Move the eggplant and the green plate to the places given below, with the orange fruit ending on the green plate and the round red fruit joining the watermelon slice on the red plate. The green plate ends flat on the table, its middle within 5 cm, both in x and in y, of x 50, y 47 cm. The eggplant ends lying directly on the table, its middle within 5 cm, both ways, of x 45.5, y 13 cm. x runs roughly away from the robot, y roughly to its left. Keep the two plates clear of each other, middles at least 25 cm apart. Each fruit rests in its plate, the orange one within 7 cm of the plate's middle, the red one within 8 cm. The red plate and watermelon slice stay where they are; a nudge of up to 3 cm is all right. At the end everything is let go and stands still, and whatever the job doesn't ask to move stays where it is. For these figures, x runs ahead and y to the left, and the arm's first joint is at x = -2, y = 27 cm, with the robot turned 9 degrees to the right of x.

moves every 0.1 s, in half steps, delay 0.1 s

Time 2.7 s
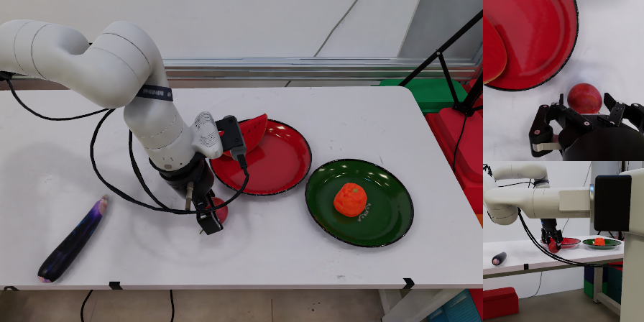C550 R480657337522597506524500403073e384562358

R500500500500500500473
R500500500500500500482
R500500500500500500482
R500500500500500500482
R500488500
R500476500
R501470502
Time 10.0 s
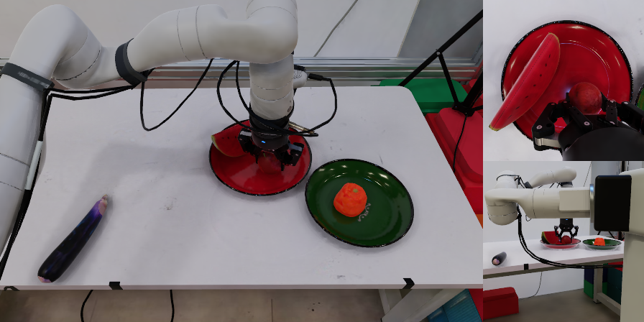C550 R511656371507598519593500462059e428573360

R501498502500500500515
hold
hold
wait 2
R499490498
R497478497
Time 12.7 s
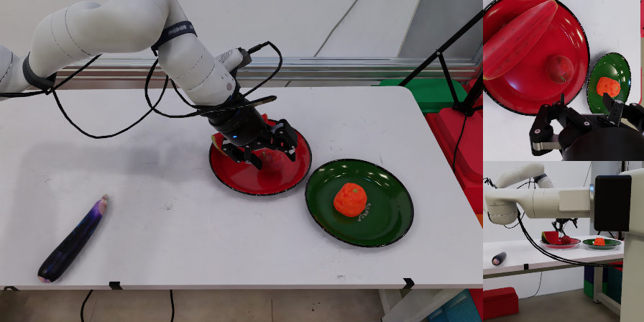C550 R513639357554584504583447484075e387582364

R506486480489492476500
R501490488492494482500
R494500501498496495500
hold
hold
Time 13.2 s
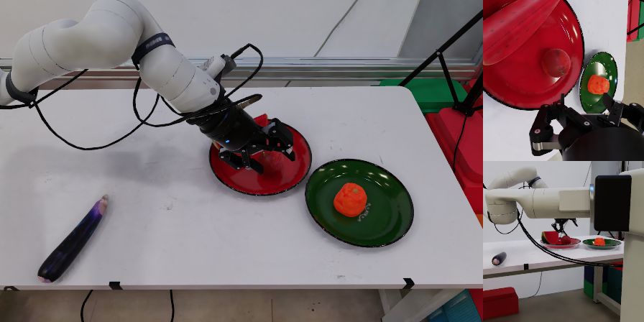C550 R514637354564577502577437491075e379588363

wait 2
R504502498e500500500
R514506496498496496500e503496501
R526510490498492495500e504492500
R534514483497492493500e507488501
R539514474496492491500e509484500
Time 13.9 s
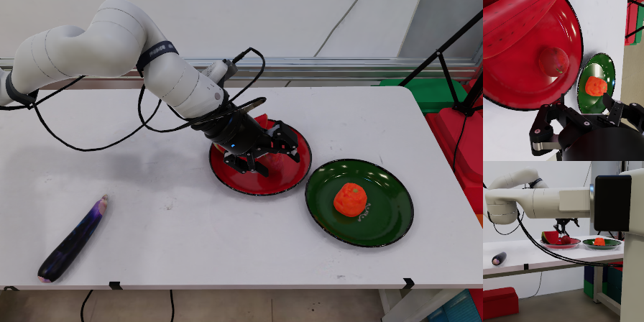C550 R517638353566575504575434495075e379587362

R538516468496492491500e509482500
R536516462496494491500e511482500
R531514462494496492500e509484500
R522512466495498494500e506488499
R512508477e502492499
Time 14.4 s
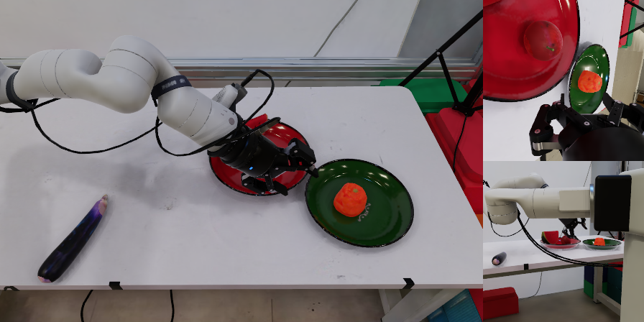C550 R526642345571570504570428503075e381583363

R504504489e500496500
hold
hold
hold
hold
R503512501499500498460
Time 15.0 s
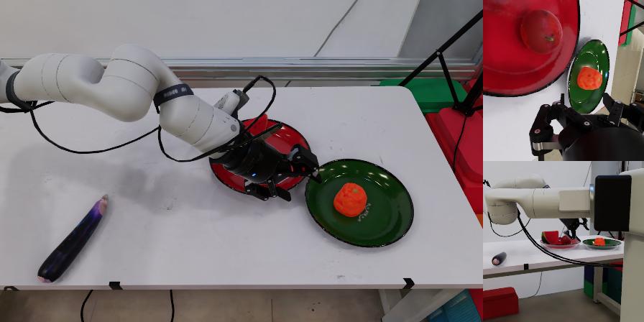C550 R527643343572569504569428504075e382582363

R504524500499500498460
R502534499498500501468
R502532499498500501487
R504530500
R504532500
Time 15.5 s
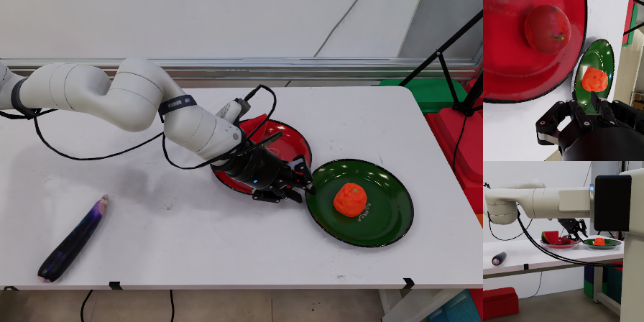C550 R528648343573569504569427504033e382586363

R504532498
R501522497
R508518499500500500495
R518518501500500500495
R517520499
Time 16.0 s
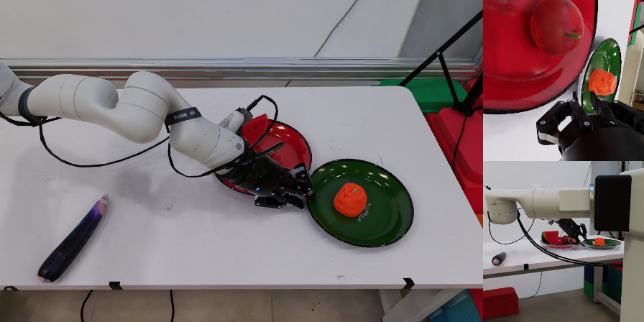C550 R529654343573569504569427504030e384589364

R515516500500500500487
R513514501500500500487
R509510500500500500477
R504504500500500500483
R500500500500500500493
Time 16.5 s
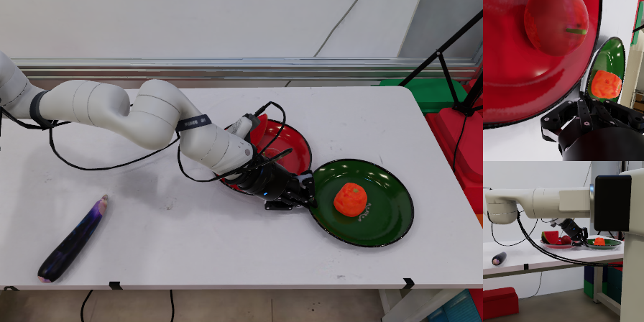C550 R533657343572569504569427504007e387591365

R500500500500500500495
R500500500500500500495
R500500500500500500495
R500488500
R500476500
R503466501
R505460502
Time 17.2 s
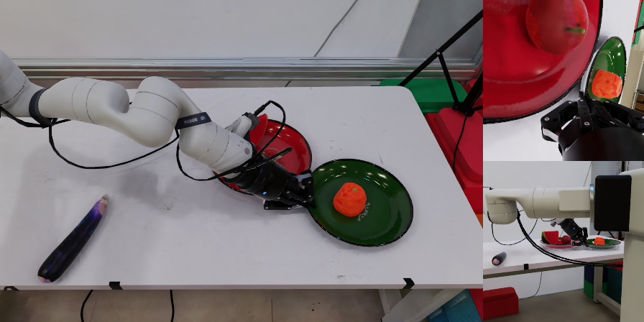C550 R532656343572570503570428504006e387590364

R505460502
R503460503
R505468502
R505480502
R503490501
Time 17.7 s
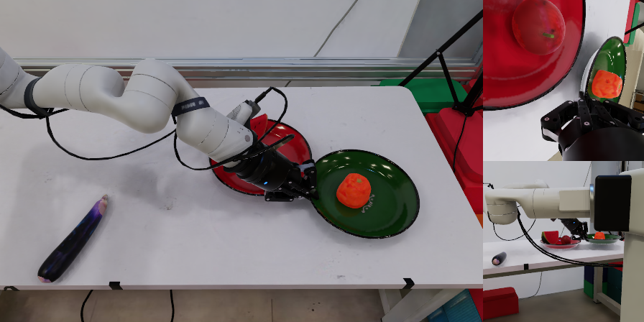C550 R532649343572569504569428504006e387585364

R503492501
R503492501
R503492503
R503492503
R503494501
R503496501
hold
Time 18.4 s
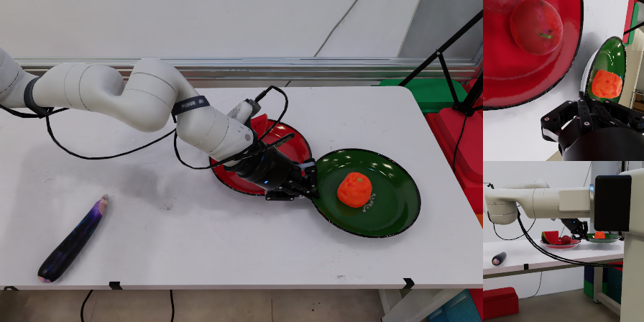C550 R532648343572569504569428504006e387585364

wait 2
R494494505500498500495e495498498
R478484523500494500495e476498495
R452472545500488500495e452496491
R425458567501482502495e426496483
R399446578503478501495e408498475
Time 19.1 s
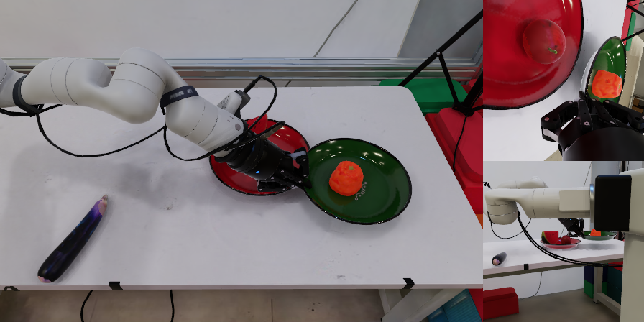C550 R526644349572569508569428508006e380585362

R378438585503474501495e390502466
R356436584502470499495e378506454
R337434577502470499495e371512442
R323436566500470500495e369520432
R315442552499468498495e374528423
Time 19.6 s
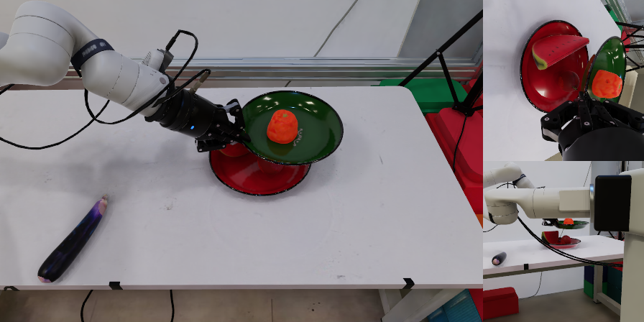C550 R493629368568569525566428522006e353586352

R314450535499468498495e379536416
R316462519499470498495e390542411
R323472507499474498495e400548409
R335482493499476498495e413552409
R353492485499476498495e430550417
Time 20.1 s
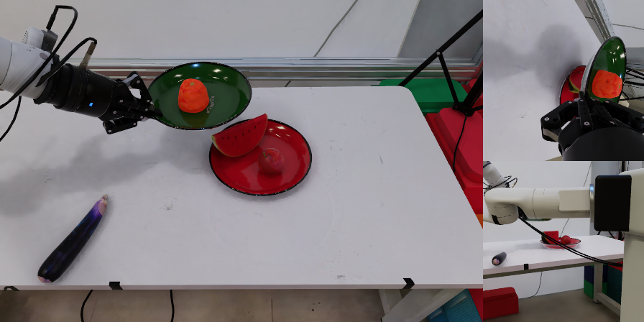C550 R448618373560569540558428537006e327595332

R375500479499480498495e445546426
R398504478498484501495e459540437
R426504481498488501495e473530455
R459502488499494498495e483520472
R484502494e492510486
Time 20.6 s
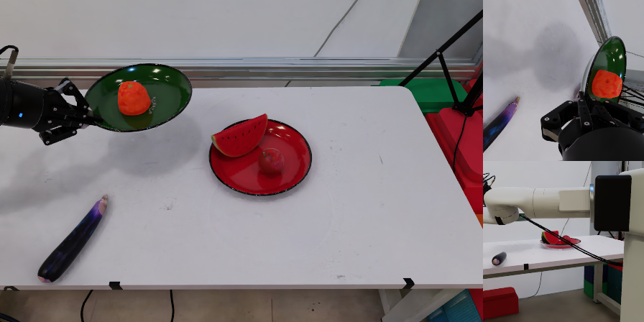C550 R422618369554569548552428545006e315605317

R497504497
R500504500
hold
hold
hold
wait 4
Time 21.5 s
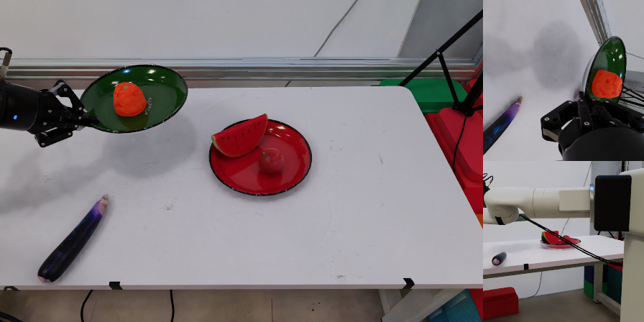C550 R421618368555569548551427546006e314607314

R500512500
R500524500
R499532498
R497530499
R498530501
R498530501
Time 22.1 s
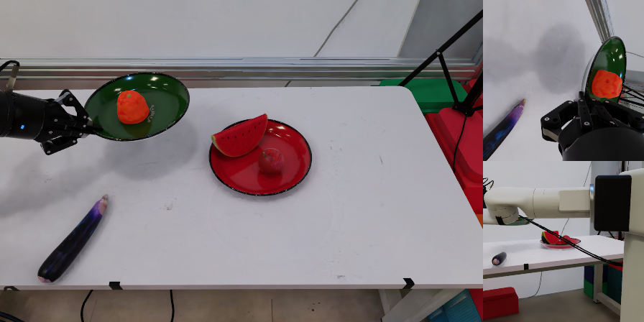C550 R421624368555569548551427546006e312609310

R499524498
R499524498
R500526500
R498532501
R497532499
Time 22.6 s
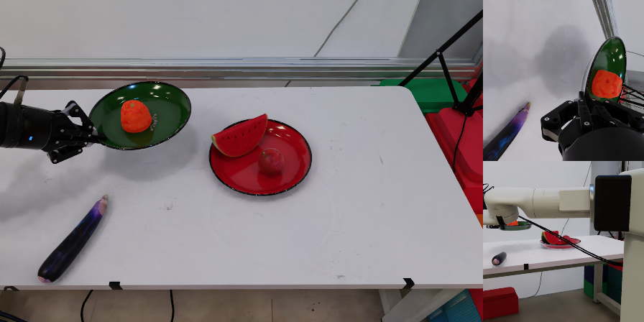C550 R421631368555569548551427546006e310612305

R497530499
R499530498
R500524500
R499524498
R500526500
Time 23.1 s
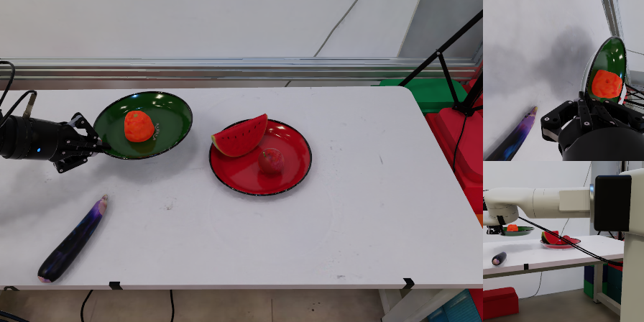C550 R421638368555569548551427546006e308615300

R499530498
R497532499
R497532499
R497530499
R500522500
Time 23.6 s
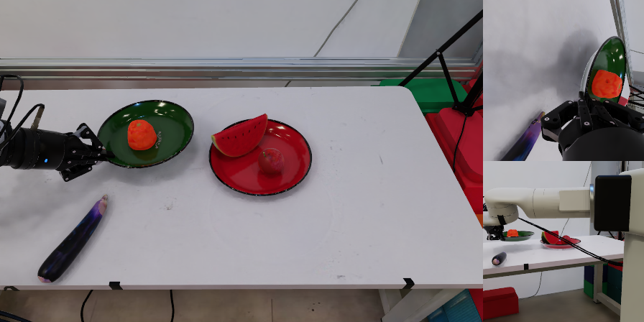C550 R421645368555569548551427546006e306617295

R500524500
R500528500
R499532498
R499530498
R499530498
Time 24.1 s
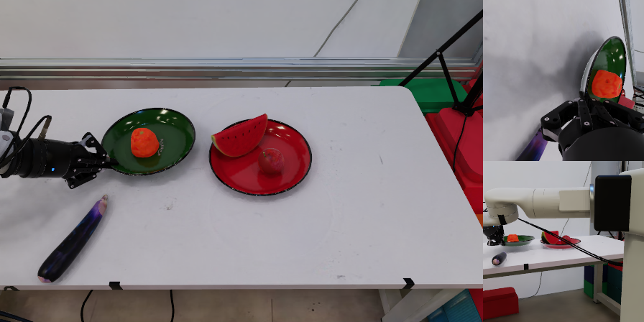C550 R421652369555569548551427546006e305618290

R499530498
R499524498
R499516498
R500510500
R502506499500500500517
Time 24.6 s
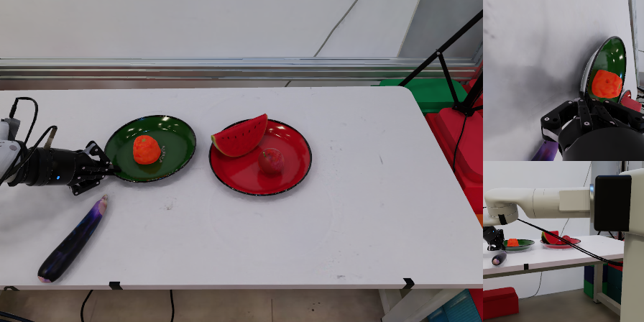C550 R421657368555569548551427546006e304618287

R501502497500500500517
R501502497500500500513
R498504496
R498506496
R498506495
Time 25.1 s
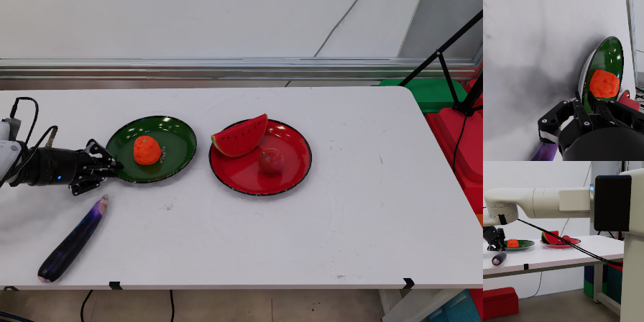C550 R421657369555568549551427545021e304619286

R498504496
R492494493498500501509
R485484487498500501509
R484478488500500500506
R484478488
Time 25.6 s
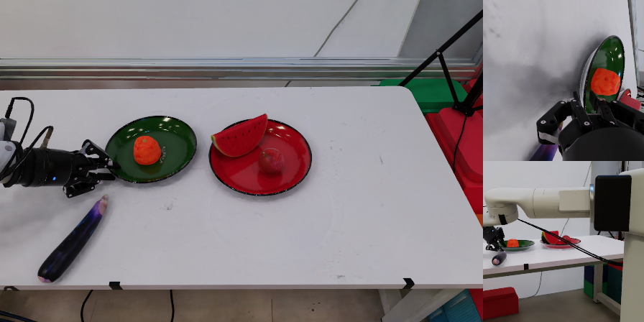C550 R420655367555569548551428546029e304619286

R485484491
R492482488500508509515
R500480485498518516515
R508480488498520514510
R507480486498520514521
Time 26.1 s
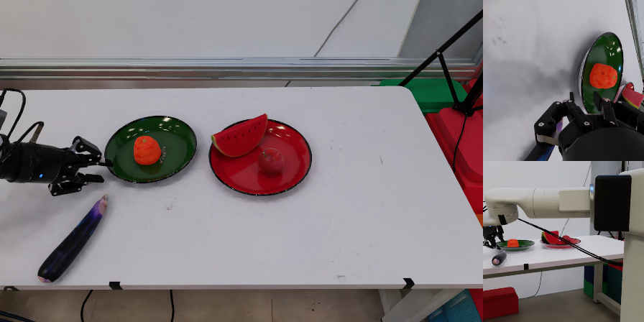C550 R417651363553573543559432542043e305618291

R505478482497522519520
R506482489499518513513
R509482490499518513500
R504480485497520517500
R506480489499518513500
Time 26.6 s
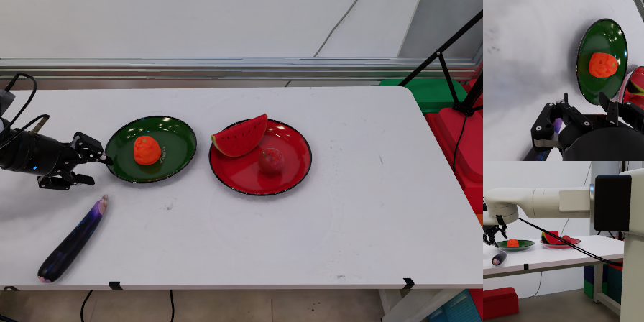C550 R418647359549581533574442533063e309611305

R506482489499518513500
R503480483497522519500
R508480488498518514500
R508480488499518513500
R504480485498522516500
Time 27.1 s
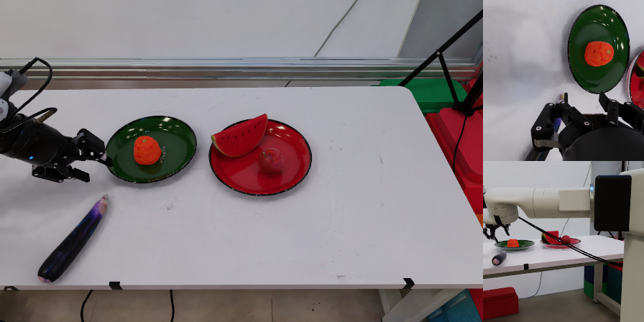C550 R419642356543587524585452521063e317603319

R506482489499518513500
R505492496499506507500
hold
hold
hold
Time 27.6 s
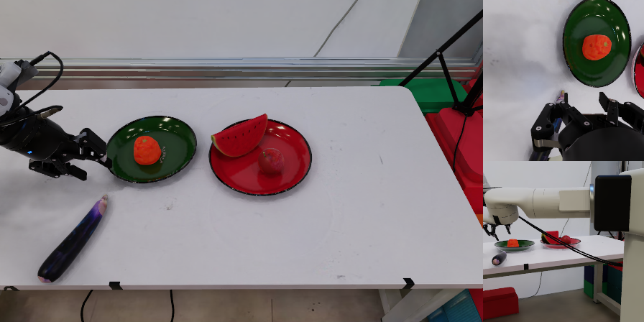C550 R419640354538590520590459514063e322598327

hold
R504504485500508504500e505494506
R511518442497528517500e524474529
R507534394494550531500e547446551
R482540372494562544500e565422561
R451534380494560551500e569408557
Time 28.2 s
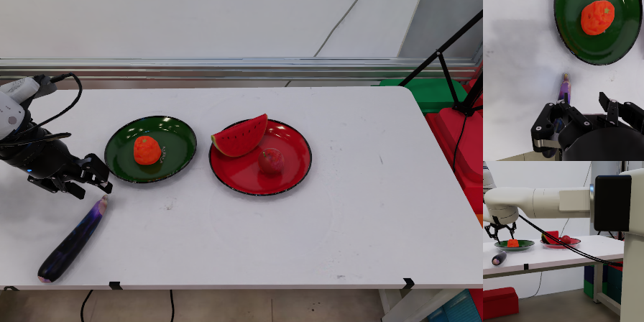C550 R420645339527596508596474493063e327592332

R435520409497550547500e565412543
R446508448499534533500e545438526
R475502483500514515500e520472511
R495500498
hold
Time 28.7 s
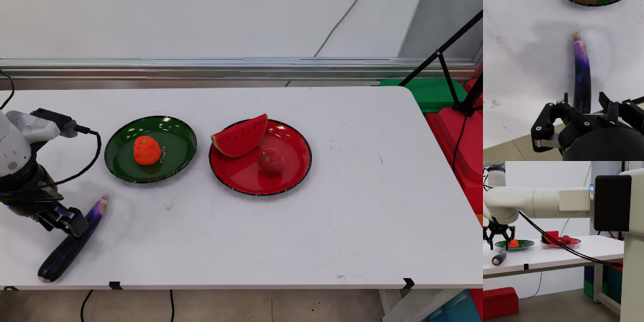C550 R409649323501600501593500464063e338577340

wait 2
R503512497500506500500
R506522493500510500500
R503524492500508500500
R500522496
R499522498e489498490
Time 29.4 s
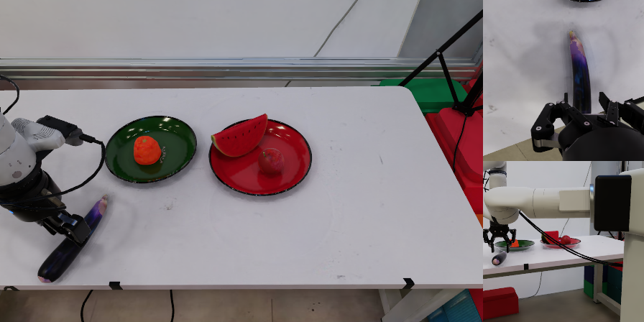C550 R410652322501600502591500460063e338578341

R500522500e488494488
R501518502
R500516500
R499516498
R499514498500500500489
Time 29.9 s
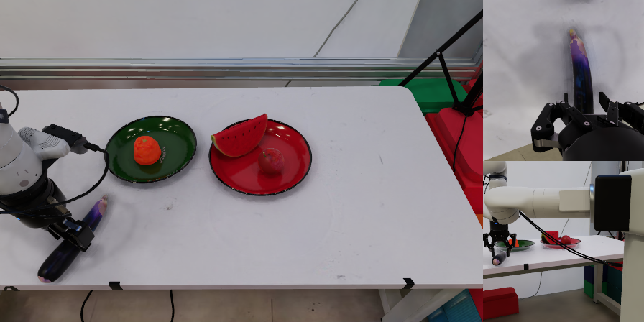C550 R410657322501600502591500459063e337578339

R500514500500500500489
R500510500500500500492
R499506498500500500466e492494493
R499502498500500500467e494492492
R501500502500500500478
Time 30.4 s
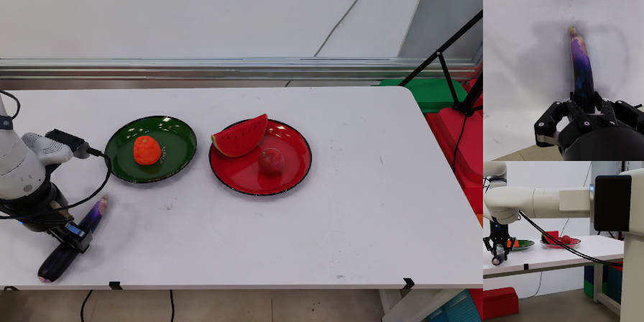C550 R410659322500600502591500459039e336578339

R503500501500500500485
R502500499499500498485
R500500500500500500486
R500488500
R500476500
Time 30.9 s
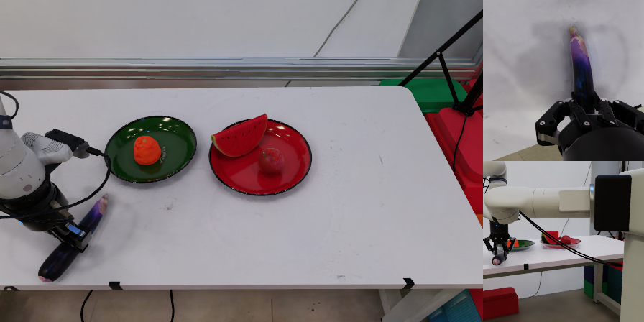C550 R410659322501600502591500459035e336578338

R500470500
R501478502
R501488502
Re494492492
Re492494493
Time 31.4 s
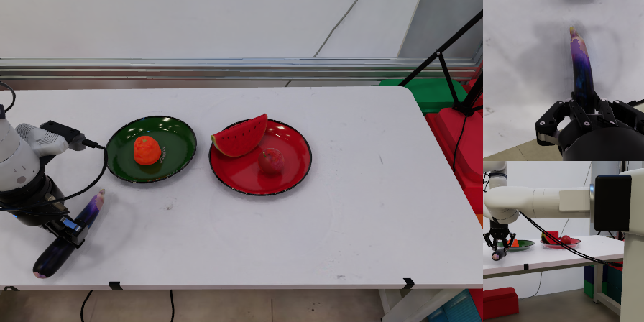C550 R410655322500600502591500460035e337575338

hold
hold
hold
R505498502e500500500
R517492508500504500490e512488508
R538482516499510498490e532474518
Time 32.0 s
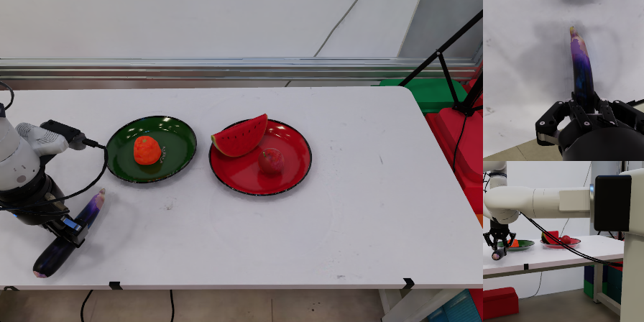C550 R410654322500600502591500459035e338573339

R557474525498514501490e552460529
R577470531498518501490e576450538
R594468535498520501490e595444541
R611470533498522501490e611442542
R626476531499526503490e629442543
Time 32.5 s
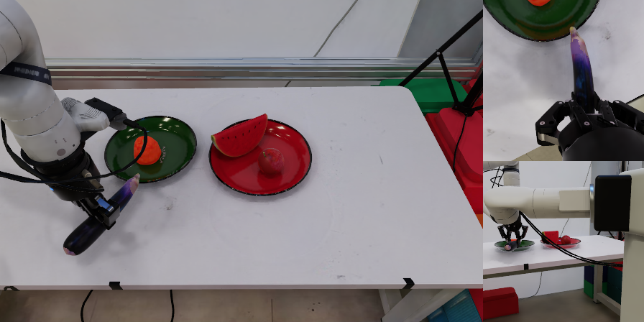C550 R429647330501600500584499446035e354563346

R639482528501528502490e642446539
R648490522501528502490e651454533
R653500515501528502490e656464525
R655510508501528502490e658474515
R650516498500528500490e652484507
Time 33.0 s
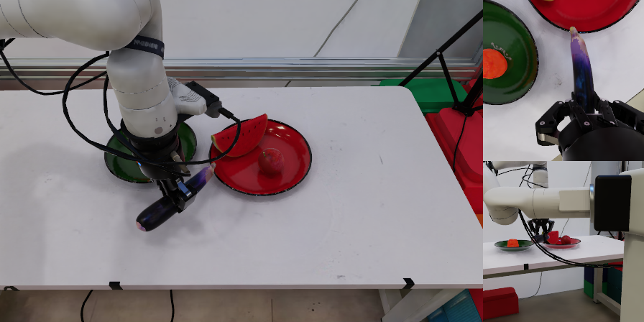C550 R465644336501600500569499427035e389553354

R643520491500526500490e644492499
R630524486501524502490e633498493
R613526482503522501490e618502489
R593524483502518499490e593506487
R568518485500514500490e568506489
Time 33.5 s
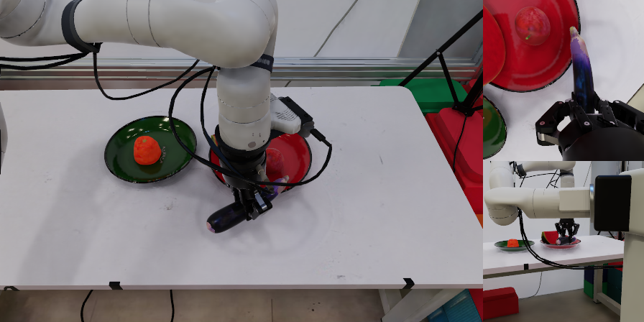C550 R498649334502600501552500414035e420551354

R540512491500508500490e541504493
R516506497e518500496
hold
hold
hold
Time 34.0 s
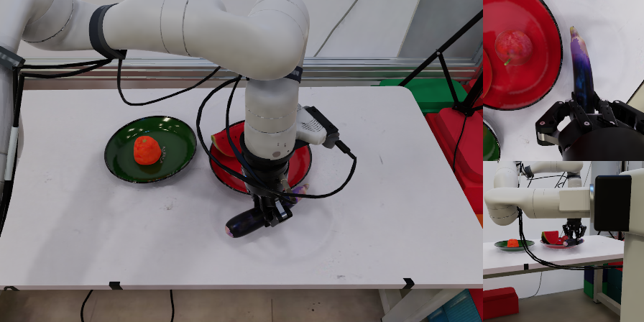C550 R505651332502600500547500412035e428552352

hold
R498512501
R498524501
R497530499
R498530501
R500530500
R498522501
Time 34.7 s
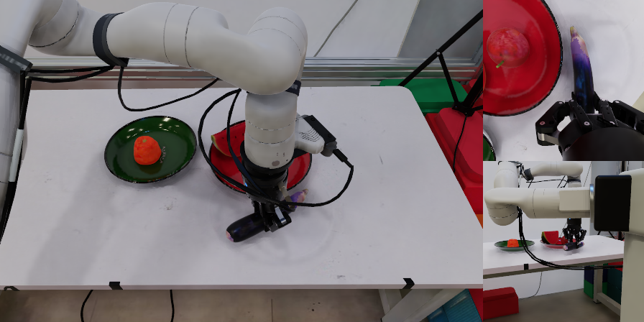C550 R505656332502600501547500412035e429554353

R497514499
R498510501
R498508501500500500522
R498504501500498500522
R500500500500498500517
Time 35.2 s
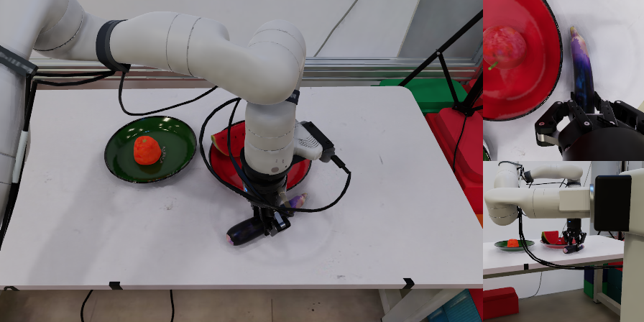C550 R505659332502600501547500412046e429556354

hold
hold
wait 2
R498488501
R498476501
R500468500
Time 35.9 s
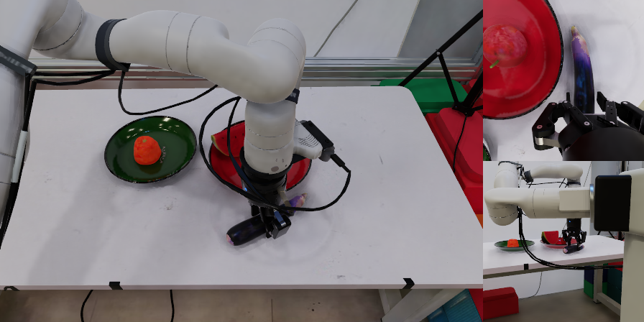C550 R505658332502600501548500412056e429555354

R502468499
R502470499
R502478499
R500478500500502500533
R500474500500502500533
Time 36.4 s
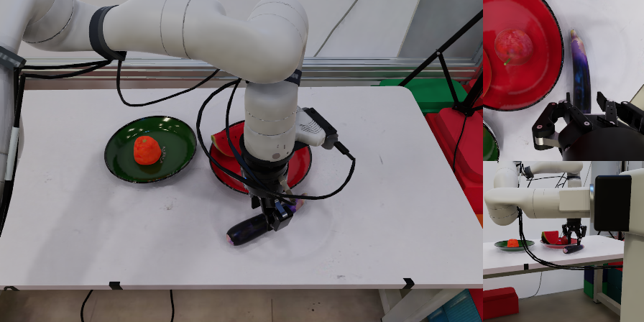C550 R505651332502600501548500412061e428552352

R502468499500500500522
R502468499500500500505
R502468499
R500476500
R501488497
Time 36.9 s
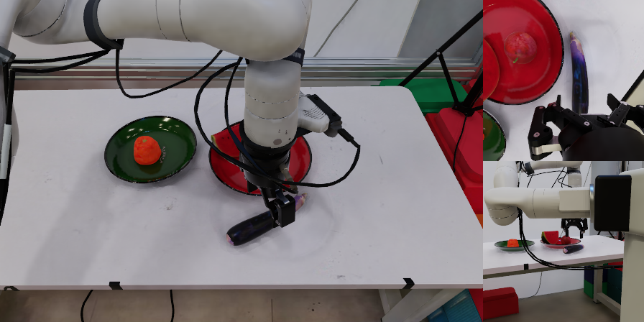C550 R505644332502600501547500412088e428549351

R499496498
hold
hold
hold
hold
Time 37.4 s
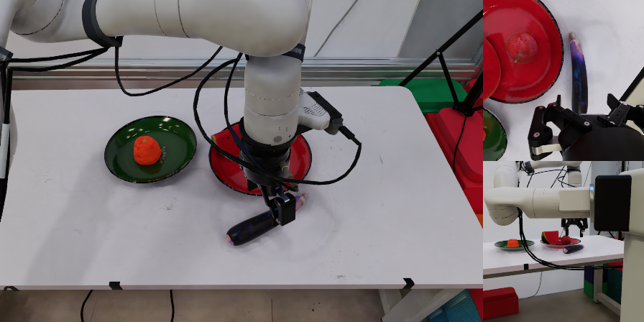C550 R505643332502600501547500412088e428548350

hold
hold
hold
hold
hold
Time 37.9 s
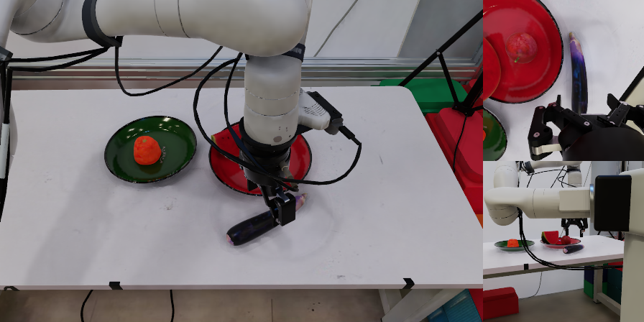C550 R505643332502600501547500412088e428548350

hold
hold
hold
hold
hold
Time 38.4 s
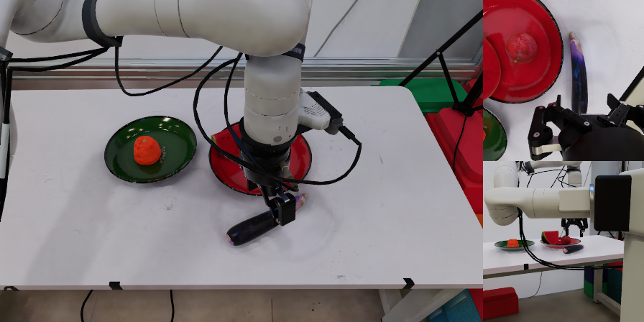C550 R505643332502600501547500412088e428548350

done
